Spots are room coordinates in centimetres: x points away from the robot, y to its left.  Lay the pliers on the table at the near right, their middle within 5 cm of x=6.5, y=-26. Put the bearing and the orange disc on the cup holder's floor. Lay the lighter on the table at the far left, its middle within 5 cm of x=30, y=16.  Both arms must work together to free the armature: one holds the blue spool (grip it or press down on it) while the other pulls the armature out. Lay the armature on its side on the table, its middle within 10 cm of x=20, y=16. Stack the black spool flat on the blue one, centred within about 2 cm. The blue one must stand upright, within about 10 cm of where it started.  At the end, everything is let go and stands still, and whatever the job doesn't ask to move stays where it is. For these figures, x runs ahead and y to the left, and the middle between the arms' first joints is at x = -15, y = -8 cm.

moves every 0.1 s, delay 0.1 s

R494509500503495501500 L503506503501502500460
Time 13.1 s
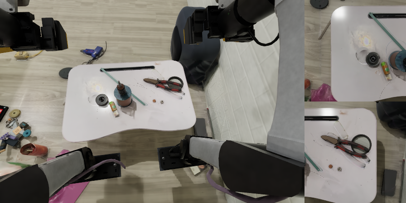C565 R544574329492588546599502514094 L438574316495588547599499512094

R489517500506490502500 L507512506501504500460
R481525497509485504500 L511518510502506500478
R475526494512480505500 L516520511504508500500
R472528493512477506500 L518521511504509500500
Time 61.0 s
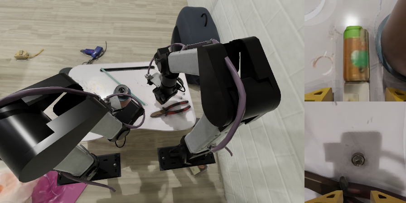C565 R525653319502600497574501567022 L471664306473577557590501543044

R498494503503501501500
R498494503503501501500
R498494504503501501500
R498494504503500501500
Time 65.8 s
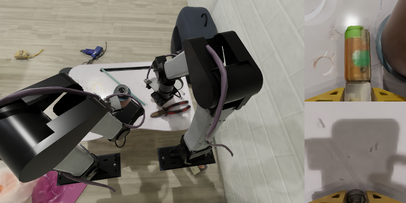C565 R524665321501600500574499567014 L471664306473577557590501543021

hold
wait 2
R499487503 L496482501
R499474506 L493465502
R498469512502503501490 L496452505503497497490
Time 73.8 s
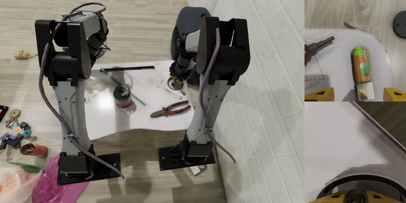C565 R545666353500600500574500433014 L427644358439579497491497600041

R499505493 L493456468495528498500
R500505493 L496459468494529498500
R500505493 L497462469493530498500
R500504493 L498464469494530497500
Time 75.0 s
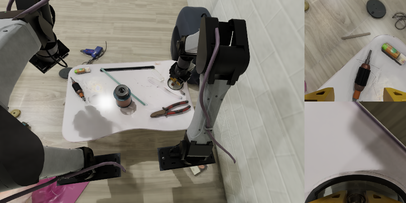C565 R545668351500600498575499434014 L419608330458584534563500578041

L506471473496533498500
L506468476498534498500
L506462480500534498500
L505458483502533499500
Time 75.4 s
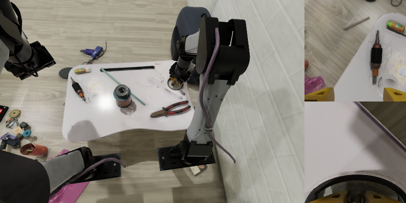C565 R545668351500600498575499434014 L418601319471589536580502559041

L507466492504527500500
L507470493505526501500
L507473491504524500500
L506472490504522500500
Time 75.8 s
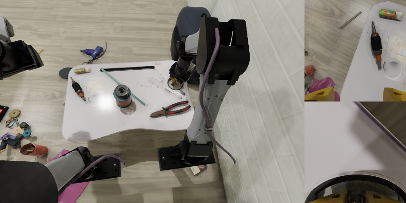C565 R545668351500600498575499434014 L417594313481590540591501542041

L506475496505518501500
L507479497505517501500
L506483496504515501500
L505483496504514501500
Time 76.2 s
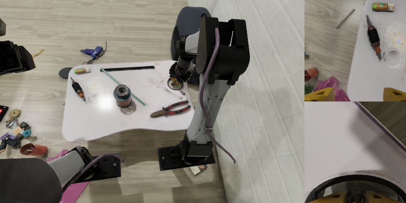C565 R545668351500600498575499434014 L417590310487590542595500530041

L505484497504513501500
L505485497504513500500
L504488497504512500500
L504489497504513500500
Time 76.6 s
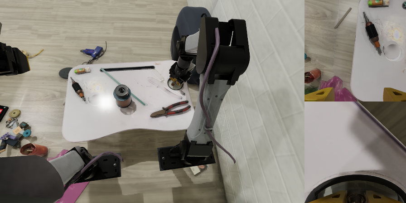C565 R545668351500600499575499434014 L417587308490590543598500522041

L505491499504511500500
L505491502504509500500
L505492504504507500500
L505492504504505500500
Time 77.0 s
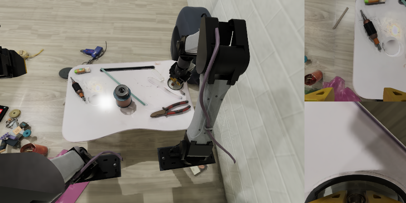C565 R545668351500600499575499434014 L417587307493590543599500516041

L505492503504504500500
L505492503504503499500
L504493502503503500500
L503495501502502500500
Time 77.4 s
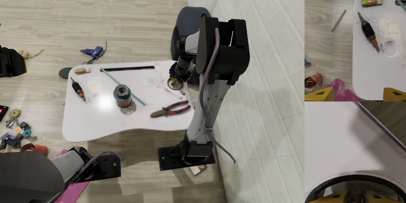C565 R545668351500600499575499434014 L417586307495589545599499513041

L502497500
L501498500
L501498499
hold
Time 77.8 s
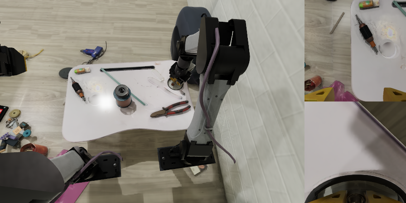C565 R545668351500600499575499434014 L418585308496589546599499512041

hold
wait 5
R500500500500500500514
R500500500500500500507
hold
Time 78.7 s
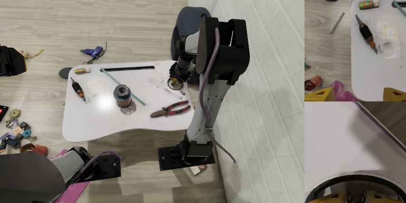C565 R545668351500600499575499434024 L418585307495588546599499512041

hold
hold
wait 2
R500482503
R500465507
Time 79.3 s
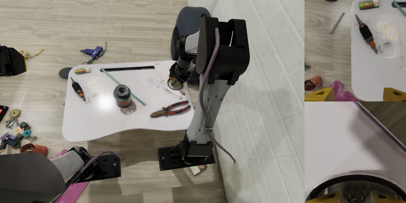C565 R545668351500600497575498434021 L418585307495588546599499512041

R499445507503500499500
R498428513510499498500
R495419506515498495500
R494419500518498492500
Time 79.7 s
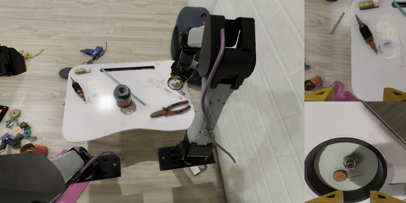C565 R545652348501600496575497434021 L418585307495588546599499512041

R491424489517497490500
R491431479514497489500
R493435478513498488500
R494436479513498488500
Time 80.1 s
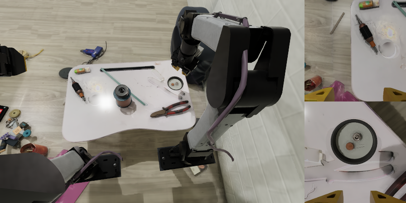C565 R541629343510599512579500438021 L418585307495588546599499512041

R495442482513499489500
R497448484512499490500
R498458488511500492500
R498464491511500493500
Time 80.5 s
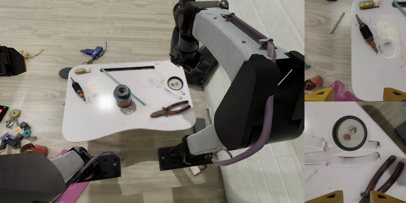C565 R539615336518596521581498441021 L418585307495589546599499512041

R499471495510500494500
R500477495508501495500
R501484497506501496500
R501487498505501497500
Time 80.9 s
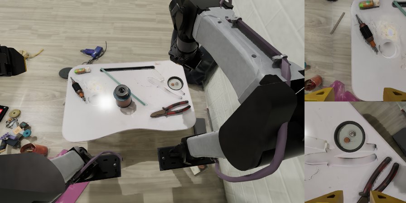C565 R538610335522594527581498441021 L418585307495589546599499512041

R501489498504501498500
R501490498503500499500
R500490498503500499500
R500490498503500499500
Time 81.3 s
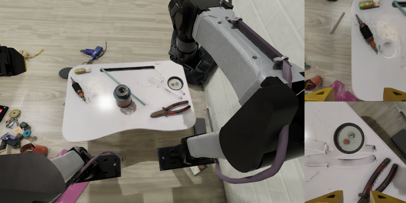C565 R539610335523593528581498441021 L418585307495589546599499512041

R500491499503500499500
R500494500
R500496501
R500498501
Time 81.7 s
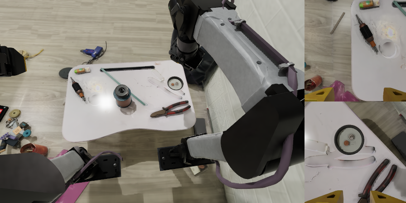C565 R539608334523593530581499441021 L418585307495589546599499512041

R499498501
R499498501
R499498501
R500498501
R500498501
R500498501
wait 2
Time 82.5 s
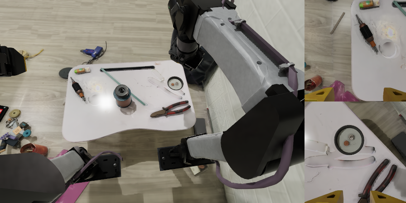C565 R539608334524592530580499441021 L418585307495589546599499512041

hold
hold
hold
hold
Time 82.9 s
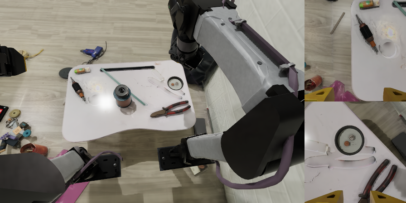C565 R539607334523592530580499441021 L418585307495589546599499512041

hold
hold
hold
hold
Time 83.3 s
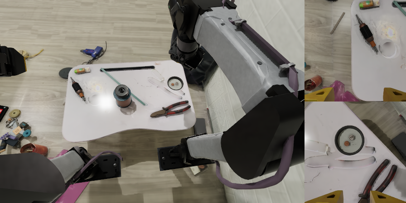C565 R539607334523592530580499441021 L418585307495589546599499512041

hold
hold
hold
hold
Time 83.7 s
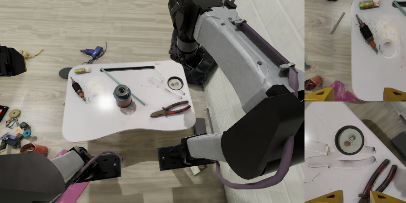C565 R539607334523592530580499441021 L418585307495589546599499512041

done
